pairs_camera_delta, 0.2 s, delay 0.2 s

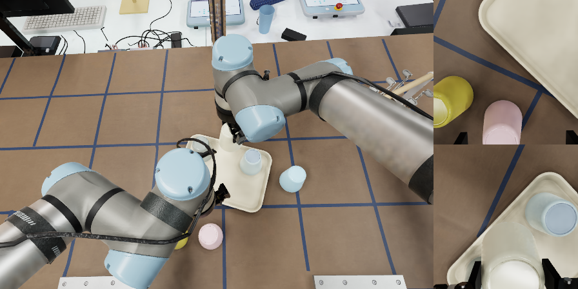R 43 -38 713, 5 42 91, 47 79 -39, 61. L -34 172 622, 5 42 91, 88 -45 16, 87. Camera 795, -5 -41 -91

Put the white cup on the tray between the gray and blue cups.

R: position x=-5 y=+16 z=+9 rotation rx=+0.0 ry=+0.1 rz=+0.0 grip=-41 | L: position x=+4 y=+26 z=+2 rotation rx=+0.1 ry=+0.1 rz=+0.0 grip=+1
